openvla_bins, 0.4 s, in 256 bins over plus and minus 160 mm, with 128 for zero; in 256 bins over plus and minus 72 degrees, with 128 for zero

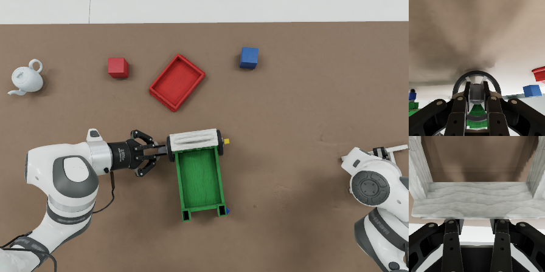R 546 98 826, 63 -1 78, -17 -98 12, 42. L -129 43 831, 76 -8 65, -13 -99 4, 21. Camera 873, 0 -12 -99

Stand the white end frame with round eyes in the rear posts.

128 128 128 128 128 128 2 128 128 128 128 128 128 1
